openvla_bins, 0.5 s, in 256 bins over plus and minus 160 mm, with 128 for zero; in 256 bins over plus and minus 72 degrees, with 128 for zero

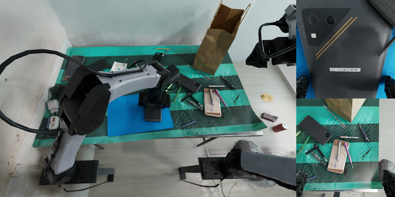R 355 -116 411, -2 0 100, 100 -4 2, 94. L 27 35 657, -2 48 88, 100 6 -1, 93. Camera 609, 1 -48 -88

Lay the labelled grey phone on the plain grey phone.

128 128 128 128 128 128 255 129 128 128 128 128 127 104
